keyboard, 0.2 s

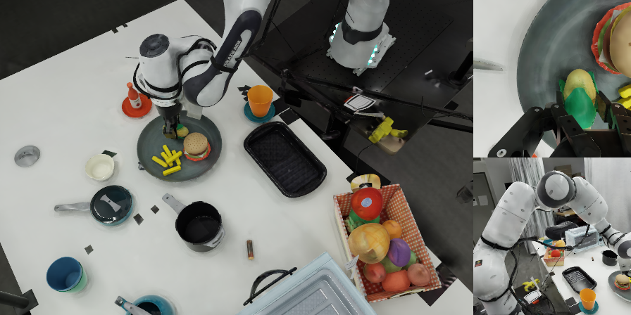R -182 985 670, 1 100 1, -6 1 -100, 45. Camera 1023, 0 86 50, 100 0 0

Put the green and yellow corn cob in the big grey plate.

> a1 f1 x40
